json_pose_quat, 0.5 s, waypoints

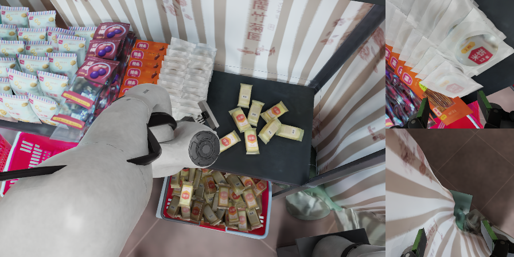R 346 -506 813, 46 1 -89, 4 -100 1, 88. L 435 130 514, 43 25 -87, -74 -44 -50, 79. Camera 154 87 1320, 33 -5 -94, -15 -99 0
{"right": {"position": [0.346, -0.506, 0.813], "rotation": [0.002, 0.972, 0.020, 0.236], "gripper": 0.088}, "left": {"position": [0.435, 0.130, 0.514], "rotation": [0.224, -0.840, 0.477, -0.129], "gripper": 0.079}}

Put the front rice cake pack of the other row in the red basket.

{"left": {"position": [0.455, 0.149, 0.468], "rotation": [0.208, -0.839, 0.488, -0.118]}}
